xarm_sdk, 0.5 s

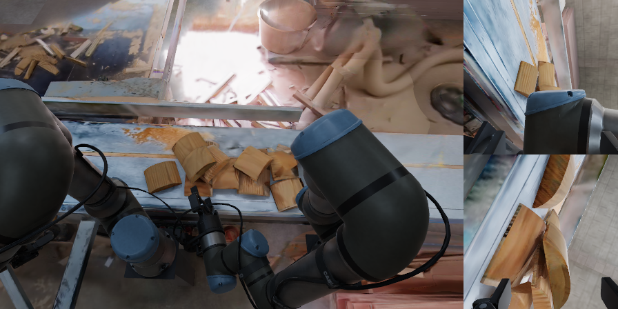R 185 152 175, 91 32 -25, 9 44 89, 88. L 18 535 305, 73 -57 -37, 29 -23 93, 88. Camera -158 44 1037, 50 1 -86, 4 -100 1
right.set_servo_cartesian([185.2, 152.1, 175.1, 105.5, 21.8, 115.2])
right.set_gripper_position(850)
left.set_servo_cartesian([18.3, 535.4, 305.0, 112.0, -0.2, 52.2])
left.set_gripper_position(850)

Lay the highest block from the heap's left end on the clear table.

right.set_servo_cartesian([184.0, 150.1, 162.9, 102.5, 28.8, 118.6])
left.set_servo_cartesian([18.3, 535.5, 305.0, 112.0, -0.2, 52.2])
